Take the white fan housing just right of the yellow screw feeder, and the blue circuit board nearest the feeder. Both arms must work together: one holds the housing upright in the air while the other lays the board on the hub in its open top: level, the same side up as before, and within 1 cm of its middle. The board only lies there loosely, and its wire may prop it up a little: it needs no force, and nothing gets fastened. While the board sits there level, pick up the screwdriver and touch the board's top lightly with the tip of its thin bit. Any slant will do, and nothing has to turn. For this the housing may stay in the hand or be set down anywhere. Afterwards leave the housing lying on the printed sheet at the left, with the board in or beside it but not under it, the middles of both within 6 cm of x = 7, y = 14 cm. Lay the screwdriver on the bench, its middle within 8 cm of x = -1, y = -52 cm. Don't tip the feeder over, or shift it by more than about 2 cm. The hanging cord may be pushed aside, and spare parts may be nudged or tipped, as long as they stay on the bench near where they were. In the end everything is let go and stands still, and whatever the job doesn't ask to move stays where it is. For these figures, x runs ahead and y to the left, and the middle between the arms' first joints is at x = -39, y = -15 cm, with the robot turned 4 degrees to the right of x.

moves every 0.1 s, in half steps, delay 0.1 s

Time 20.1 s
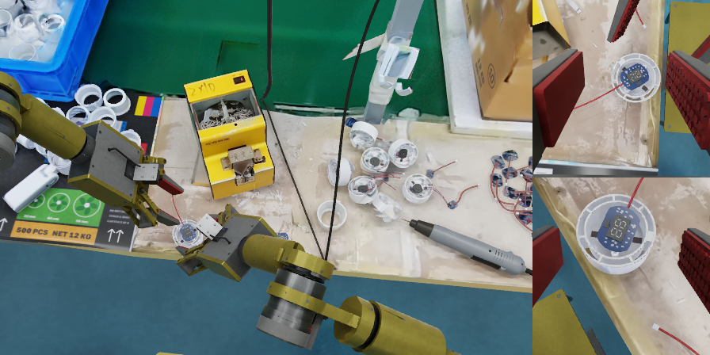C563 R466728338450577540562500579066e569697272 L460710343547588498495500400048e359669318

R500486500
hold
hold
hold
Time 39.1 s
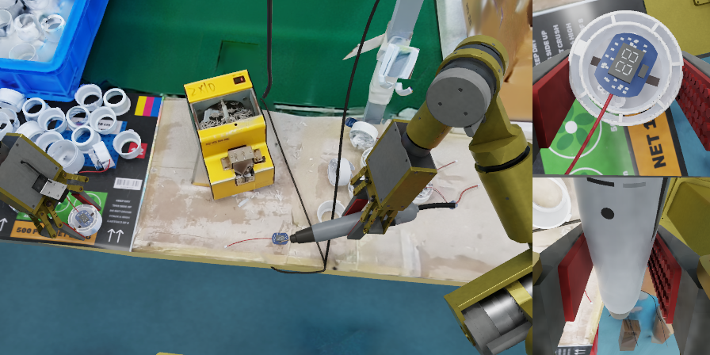C563 R538713335465592481513485402030e591675295 L418728343540590485465500406051e348682300

R608550498505504524490e559558437
R608546494508504519490e555550436
R604540491512506515490e550542438
R597536487511506511490e542536443
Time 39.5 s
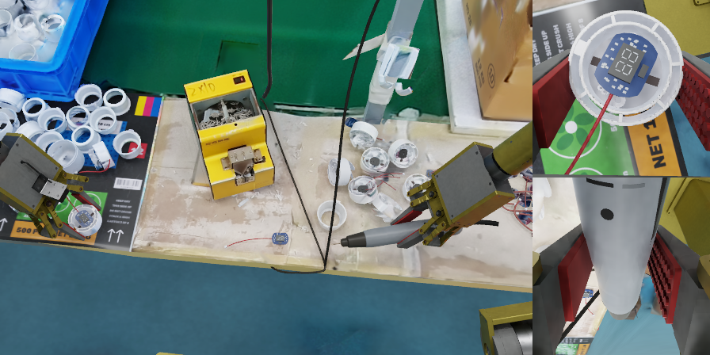C563 R561722334450586488513493401030e603686283 L418728343540590485465500406051e348682300

R581530485509504505490e533526452
R559520487508504503490e522518465
R535510492504502502490e514510478
R514504496e505502493
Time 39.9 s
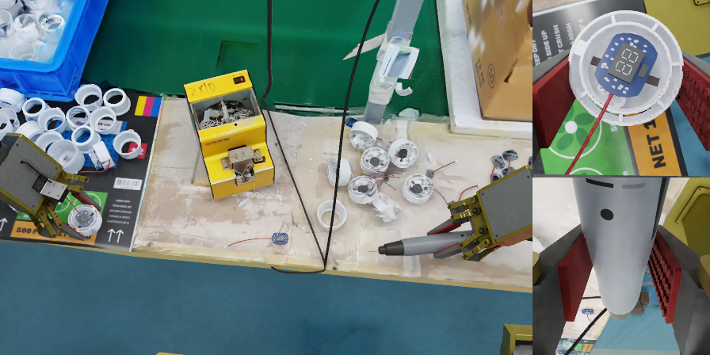C563 R574727332447585493511499401030e608690275 L418728343540590485465500406051e348682300

hold
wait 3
R502508500 L499506506
R502516500 L500514514
R500520500 L502516518
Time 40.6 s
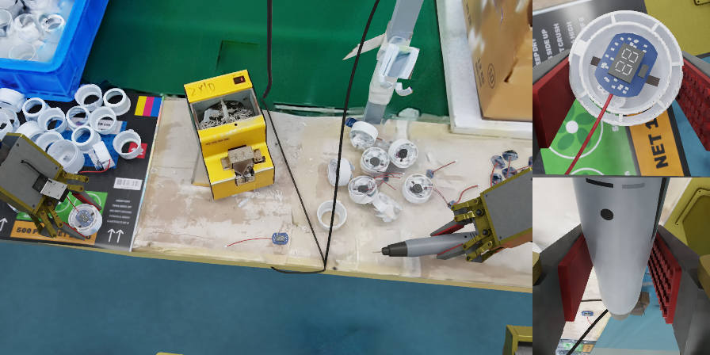C563 R574728332447584494511500401030e609691274 L418729345540590485465500406051e348682300

R500520500 L502516518
R500518498 L500516516
R500520498 L500516516
R500516500 L502514516
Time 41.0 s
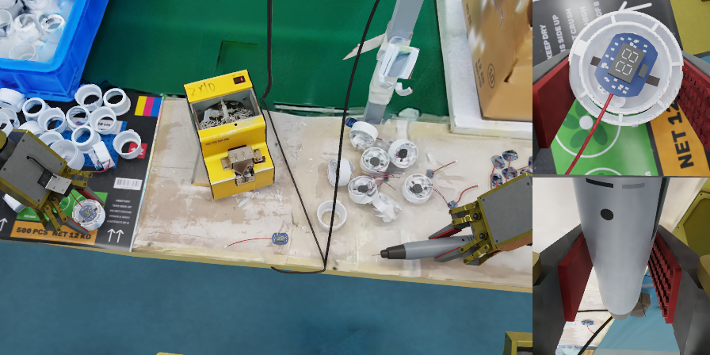C563 R574733332447585494511500401030e609692272 L418733348540590485465500406051e349682301

R500512500 L502514516
R500510498 L501512510
R502508498 L501508506
R500508500 L501506506
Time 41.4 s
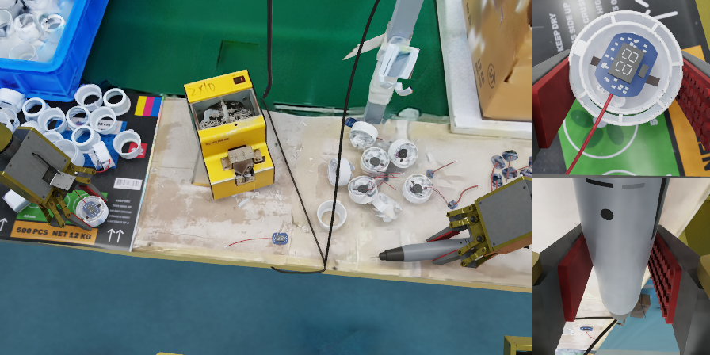C563 R574735332447585494511499401030e609693271 L418735351540590485465500406051e350682302

R500508500 L501508506
R500508500 L500508504
R500508500 L500508504
R500506500 L500508502
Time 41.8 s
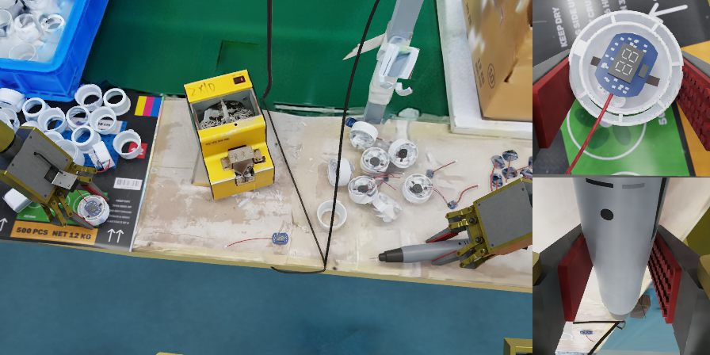C563 R574737332447585494511499401030e609693271 L419737352540590485465500406051e351682302

R500506500 L500508500
R502504500500500500525 L500506500500500502520
R500502498500500500525 L500502500500500502520
R500500500502500500520 L500500500500500500517
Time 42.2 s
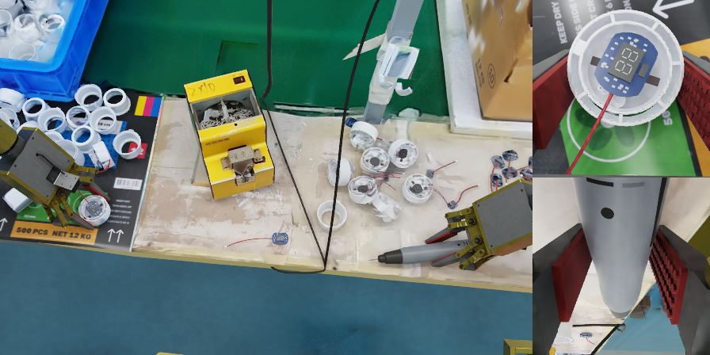C563 R574737332447585494511499401050e609693270 L419738352540591485465500406065e351682302

L500500500500500500505
hold
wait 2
R502490500 L498490500
R504480500 L496478500
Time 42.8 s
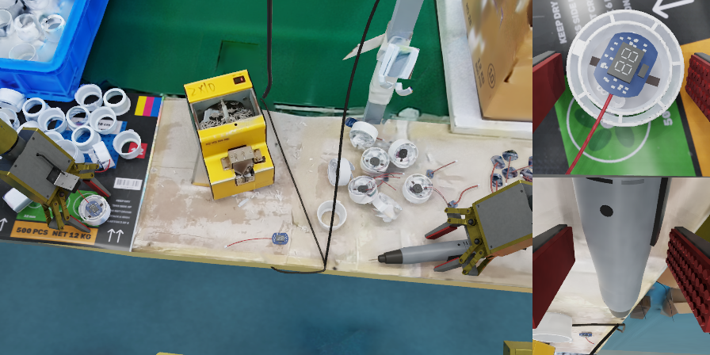C563 R574737332447585494511500401054e609693270 L419738352540591485465500406069e351682302

R504476500 L494474501
R504474502 L494474501
R506474501500502500506 L494474503
R506474501500500500506 L494474503
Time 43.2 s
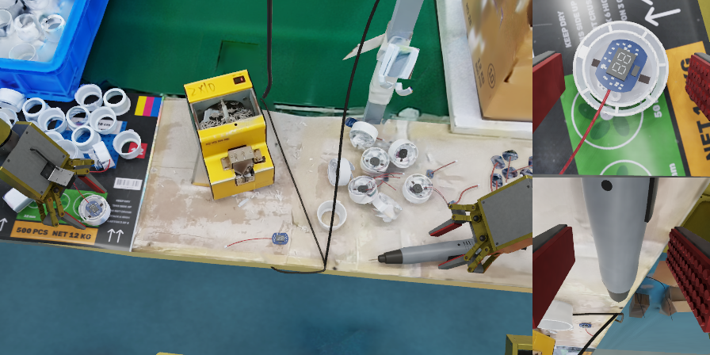C563 R575731332447585494511500401054e609692272 L418732352540591485465500406069e350680304

R504474502500500500517 L494474501500500500509
R504474502500500500514 L494474501500500500509
R504474502500500500521 L494474503502500500513
R504474502500500500514 L494476503502500500509
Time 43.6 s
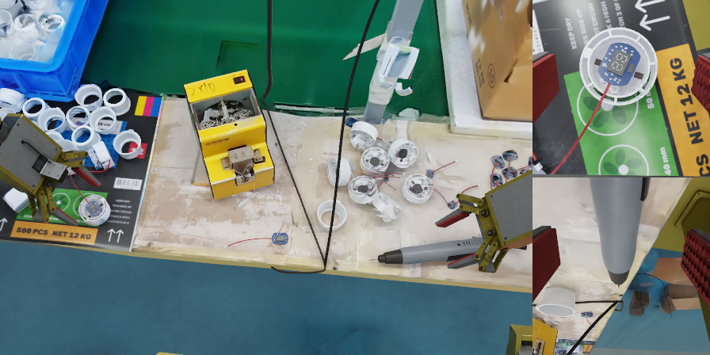C563 R576726332447585494511500401073e610690274 L416726352540591485465500406077e349678305

R502486502500500500509 L496486502500500500506
hold
hold
hold
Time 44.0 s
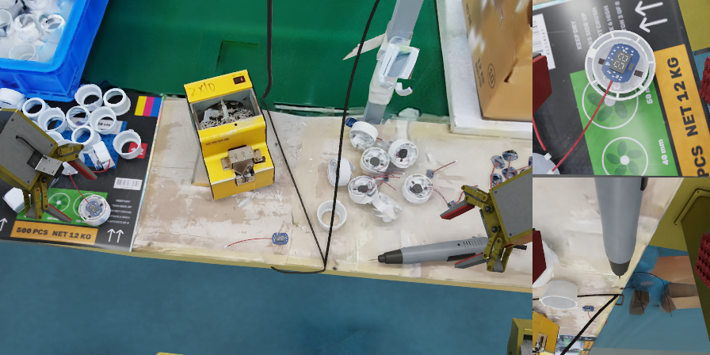C563 R576724332447585494511500401081e610689276 L416724352540591485465500406081e349677306

hold
hold
hold
hold
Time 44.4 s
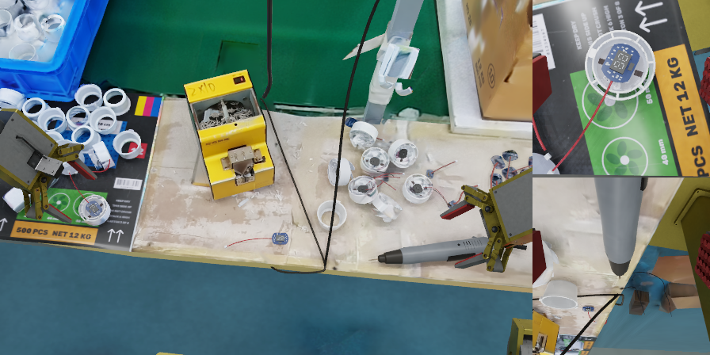C563 R576724332447585494511500401081e610689276 L416724352540591485465500406081e349677306

hold
hold
hold
hold
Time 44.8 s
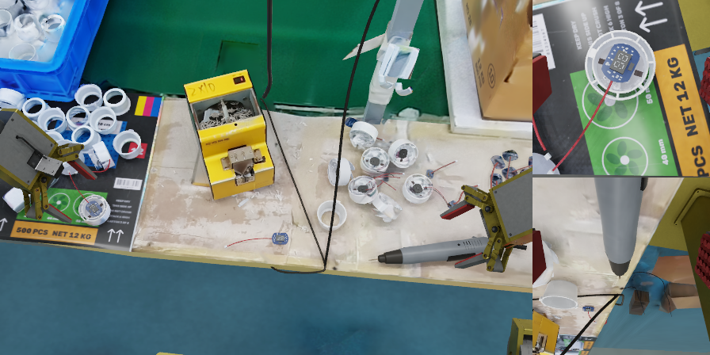C563 R576724332447585494511500401081e610689276 L416724352540591485465500406081e349677306

hold
hold
hold
hold
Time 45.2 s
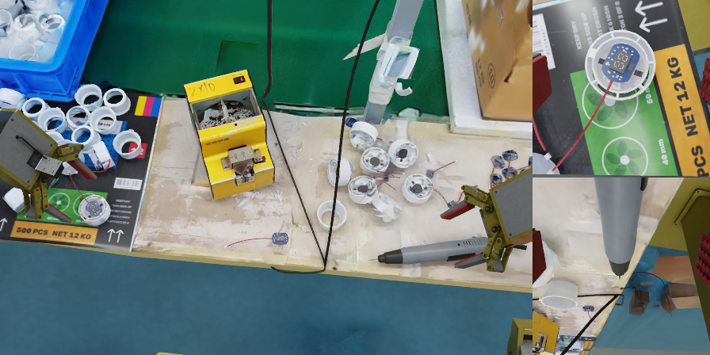C563 R576724332447585494511500401081e610689276 L416724352540591485465500406081e349677306

done
